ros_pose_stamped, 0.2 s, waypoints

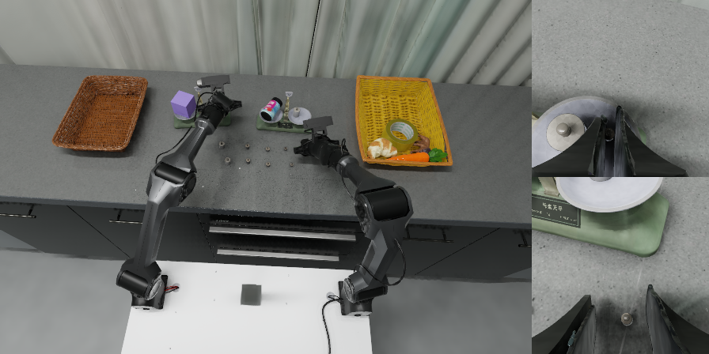R 466 -171 23, 69 18 -70, 25 -97 -1, 34. L 593 139 55, 68 16 -71, 21 -98 -2, 7. Camera -174 -18 882, 51 -1 -86, 2 -100 2
right_pose: {position: {x: 0.4659, y: -0.1713, z: 0.0232}, orientation: {x: -0.916, y: -0.115, z: -0.381, w: 0.053}}
right_gripper: {position: 0.0339}
left_pose: {position: {x: 0.5925, y: 0.1394, z: 0.0551}, orientation: {x: -0.921, y: -0.094, z: -0.376, w: 0.050}}
left_gripper: {position: 0.0073}

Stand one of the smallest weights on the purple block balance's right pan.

right_pose: {position: {x: 0.4651, y: -0.1739, z: 0.0171}, orientation: {x: -0.919, y: -0.112, z: -0.375, w: 0.050}}
right_gripper: {position: 0.0349}
left_pose: {position: {x: 0.5935, y: 0.1384, z: 0.0556}, orientation: {x: -0.919, y: -0.098, z: -0.380, w: 0.045}}
left_gripper: {position: 0.0034}
